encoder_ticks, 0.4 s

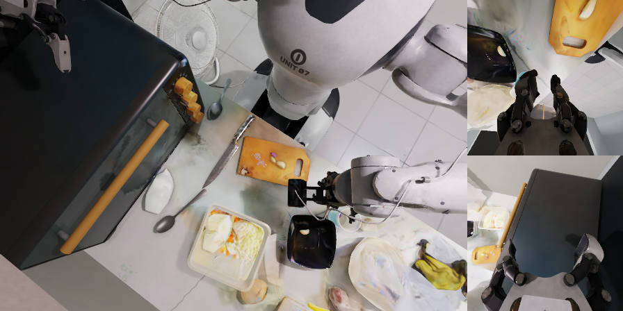R joints -82 17 128 -107 21 13 64, 456 -347 433, 80 20 -56, 26 -97 2, 120. L joints -42 -22 34 -130 -8 -2 -78, 288 250 115, 1 -1 -100, -86 -52 0, 24. Camera 448 53 771, -15 -10 -98, -56 83 0
1113,2243,3500,827,2283,2201,2776,120,1576,1797,2432,570,1960,2025,1156,24

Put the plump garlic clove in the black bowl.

1113,2243,3500,827,2283,2201,2776,120,1652,1543,2377,565,1957,2044,1257,23
